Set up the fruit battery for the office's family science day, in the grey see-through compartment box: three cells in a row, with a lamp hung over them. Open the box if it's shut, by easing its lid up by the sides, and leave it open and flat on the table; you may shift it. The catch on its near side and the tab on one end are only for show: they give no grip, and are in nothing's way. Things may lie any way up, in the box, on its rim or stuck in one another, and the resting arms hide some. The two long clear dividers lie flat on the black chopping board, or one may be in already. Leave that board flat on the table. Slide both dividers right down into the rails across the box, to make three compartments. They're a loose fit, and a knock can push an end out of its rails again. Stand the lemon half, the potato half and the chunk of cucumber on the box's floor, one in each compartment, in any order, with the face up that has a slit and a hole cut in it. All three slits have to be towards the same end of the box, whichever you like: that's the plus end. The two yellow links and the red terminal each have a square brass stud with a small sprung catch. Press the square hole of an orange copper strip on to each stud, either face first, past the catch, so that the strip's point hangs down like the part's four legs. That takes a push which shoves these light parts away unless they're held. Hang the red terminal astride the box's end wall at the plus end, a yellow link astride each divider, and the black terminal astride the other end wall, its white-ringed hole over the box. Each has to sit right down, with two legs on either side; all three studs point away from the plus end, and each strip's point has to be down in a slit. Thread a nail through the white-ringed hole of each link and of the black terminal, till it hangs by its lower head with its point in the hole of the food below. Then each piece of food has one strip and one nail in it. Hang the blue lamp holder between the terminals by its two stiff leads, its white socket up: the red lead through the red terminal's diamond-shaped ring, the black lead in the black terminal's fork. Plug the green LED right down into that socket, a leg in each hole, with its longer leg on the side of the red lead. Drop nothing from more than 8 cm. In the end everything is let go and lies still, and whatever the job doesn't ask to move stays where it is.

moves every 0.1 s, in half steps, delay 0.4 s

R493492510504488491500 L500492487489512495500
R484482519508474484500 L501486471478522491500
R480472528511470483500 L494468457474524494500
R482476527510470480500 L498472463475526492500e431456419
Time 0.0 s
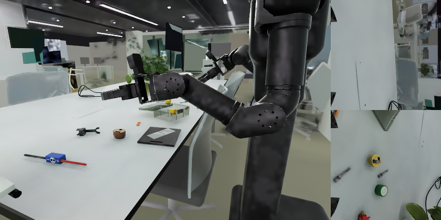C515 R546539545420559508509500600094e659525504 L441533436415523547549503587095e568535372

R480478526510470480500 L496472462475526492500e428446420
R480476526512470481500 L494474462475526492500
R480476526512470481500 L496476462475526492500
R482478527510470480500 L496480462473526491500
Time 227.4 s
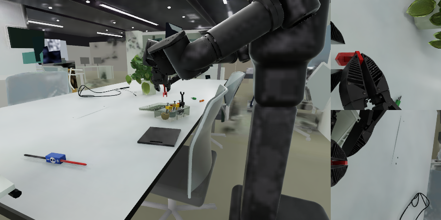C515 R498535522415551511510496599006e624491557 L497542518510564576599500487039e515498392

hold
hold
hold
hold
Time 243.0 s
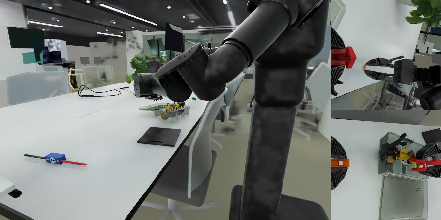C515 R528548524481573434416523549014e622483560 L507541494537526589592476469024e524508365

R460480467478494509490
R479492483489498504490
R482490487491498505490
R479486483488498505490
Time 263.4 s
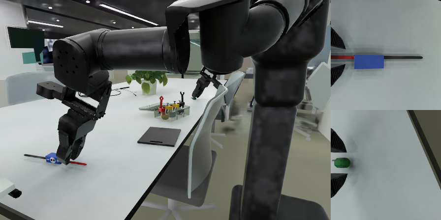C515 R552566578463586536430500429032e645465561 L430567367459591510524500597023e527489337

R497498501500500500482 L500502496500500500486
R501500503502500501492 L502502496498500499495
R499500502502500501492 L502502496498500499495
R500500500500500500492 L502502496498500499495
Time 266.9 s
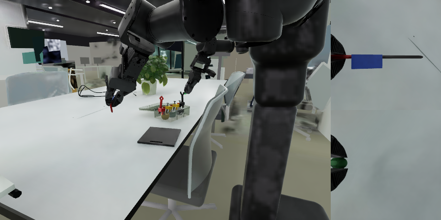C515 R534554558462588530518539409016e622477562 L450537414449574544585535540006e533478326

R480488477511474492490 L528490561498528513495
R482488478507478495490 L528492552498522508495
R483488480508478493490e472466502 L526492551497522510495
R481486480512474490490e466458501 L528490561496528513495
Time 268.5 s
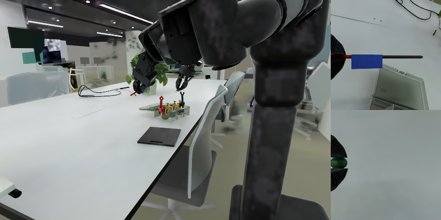C515 R521545542463590525577544454016e599459559 L469533457467566568575562477006e525487338

R484488483507480495490 L525498548498522508495
R485490486510480494490 L520500546498520508495
R481488480512472490490e473452478 L525502557496526513495
R483488485508478493490e480460481 L524500547497522510495
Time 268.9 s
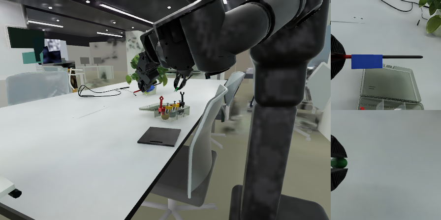C515 R517543537465590524586542471016e595453557 L474532468474565571565567463006e522490344

R483486489509480495490 L520500546497522510495
R482488482511474492490 L522502555496526512495
R485490486508480493490 L524500547498522508495
R484490488508480493490 L520502546497520510495
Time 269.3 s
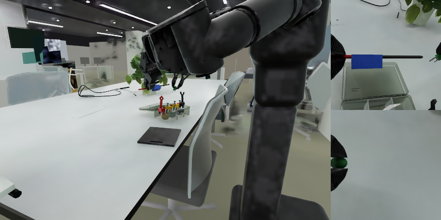C515 R514541533466591524592538489016e590445554 L480533479481565574552570451006e518491352

R480488481511472492490 L524504556496526513495
R482488487509478495490 L524502547496522509495
R493494496504492497490 L516504544496520509495
L523508554496526513495e490502560
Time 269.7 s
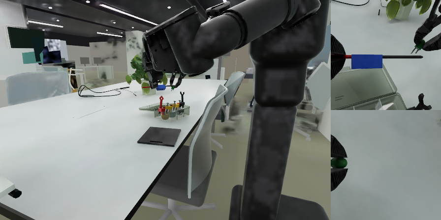C515 R511539530467591524594533505016e587439550 L484533489489565575538572443006e515492360

L523506545497522510495e494504548
L517508542498520508495
Re496488494 L515510546497522510495
Re496488494 L522508546497522510495
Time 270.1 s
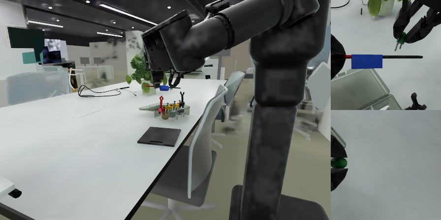C515 R509538527468592524594529517017e585436548 L489534499496567574521573435006e512491370

L506504523497510505495
L503508517498508504495
L507512517498510504495
L511512519500510504495
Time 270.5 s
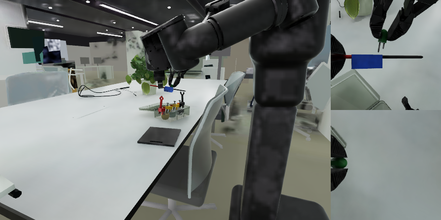C515 R509538527468592524594529517017e584435547 L494536509504568573505573431006e511491380

L505510516500506504495
L505510512499506502495
L508506511499506502495
L503504508499504502495
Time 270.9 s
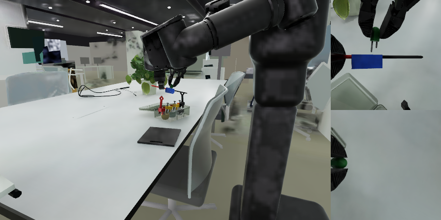C515 R509538527468591524594529518017e584434547 L495538513507569572498572430006e511490387

L506504510499504502495
L504506511501506503495
L505504509
hold
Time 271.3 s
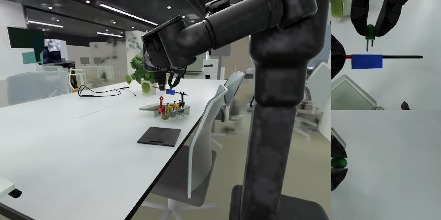C515 R509538527467591524594529518017e584434547 L496541515508570571494571430006e511490390

hold
hold
hold
R500498496
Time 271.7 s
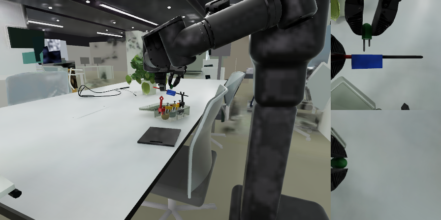C515 R509538527467591524594529518017e584434547 L497542517509570571491571430006e511489393

R502496492
R501496489
R501500489
R501504489
R501510489
R501510489
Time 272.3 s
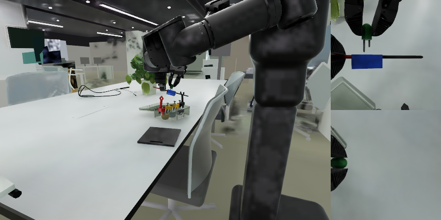C515 R509537527468592524594529517017e584434546 L497542517509570571491571430006e511489393

R501510489
R501510489
R500510491
R498508490
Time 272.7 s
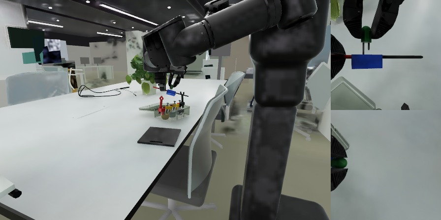C515 R509538525467591524594529518017e583435546 L497542517509570571491571430006e511489393

R498508490
R500508491
R499508493
R499506493
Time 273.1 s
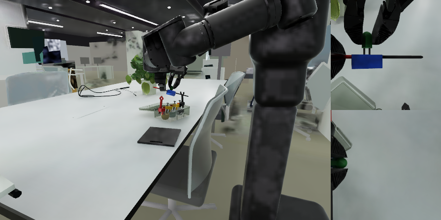C515 R509540523467591524594529518017e581436545 L497542517509570571491571430006e511489393

R499506493
R499506493
R501506494
R500500500
